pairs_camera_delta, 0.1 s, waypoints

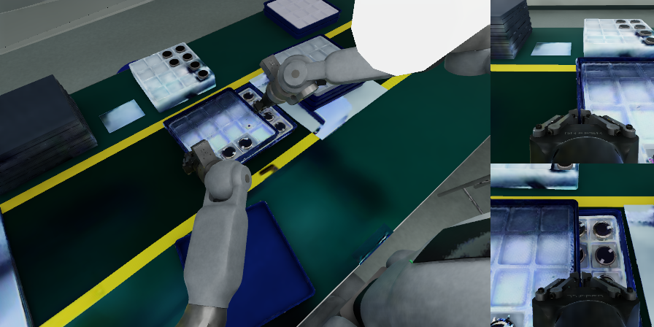R 37 -187 906, -30 11 95, 79 -53 31, 6. L -188 -31 817, -50 -25 83, 79 -53 32, 6. Camera 760, 0 -51 -86

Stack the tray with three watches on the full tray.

R: position x=+13 y=-12 z=+7 rotation rx=+0.0 ry=-0.1 rz=+0.4 grip=-6 | L: position x=+14 y=-13 z=+6 rotation rx=+0.3 ry=+0.2 rz=+0.7 grip=-6
